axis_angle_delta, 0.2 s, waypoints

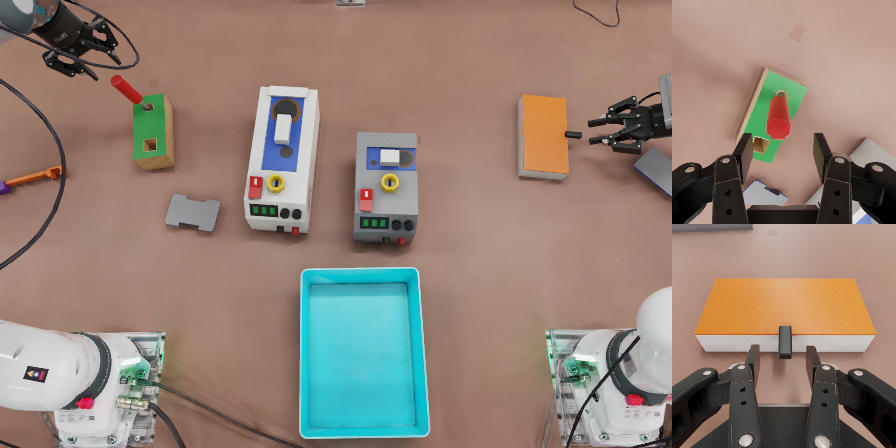R 517 -565 64, 10 83 -54, 99 -12 0, 42. L 594 516 227, 5 -19 -98, 54 -82 19, 53. Camera -38 27 1054, 32 1 -95, -1 -100 -1

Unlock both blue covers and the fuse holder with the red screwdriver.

right position: 0.0 0.0 0.0; gripper: 4.2
left position: -0.5 -0.1 -0.5; rotation: 0.72 -0.49 -0.50 4.1; gripper: 5.3
